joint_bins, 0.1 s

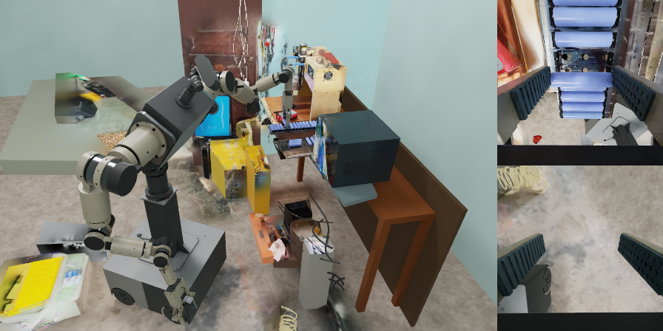R joints 117 -87 68 82 -9 -59 -153, 403 -440 -237, 30 -2 -95, -2 -100 2, 76. L joints -137 -40 76 -102 -51 122 -31, 456 728 92, 0 1 -100, 51 -86 0, 65. Base. Head 52 58. Camera 940 -1171 1127, -29 77 -57, 93 36 0

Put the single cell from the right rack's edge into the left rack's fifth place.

128 128 128 128 128 128 128 255 129 127 129 128 129 127 128 185 128 128 128 128 128
